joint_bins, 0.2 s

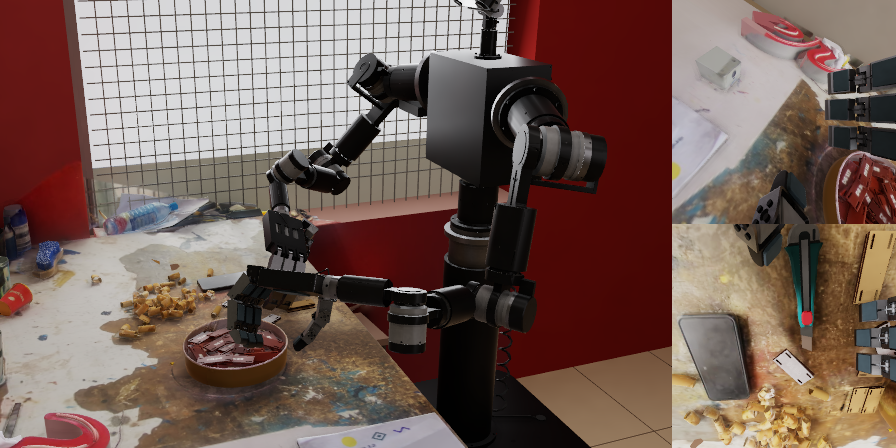R joints 123 -60 -112 -86 -103 -63 106, 431 -143 39, 29 -41 -87, -71 -70 9, 114, tips -113 -40 144, -160 -170 125, -136 -196 130, -109 -214 123. L joints -96 -69 -141 89 -83 -83 -76, 580 375 150, 25 32 -92, 96 -21 19, 58, tips -112 60 135, -120 128 137, -94 145 136, -70 163 128. Camera 938 1678 887, -32 -88 -34, -94 34 0

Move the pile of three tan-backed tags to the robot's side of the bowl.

122 129 129 119 125 130 132 255 128 128 128 128 128 128 128 128 128 128 128 128 128 128 128 128 128 128 128 128 128 128 128 128 128 128 128 128 128 128 128 128
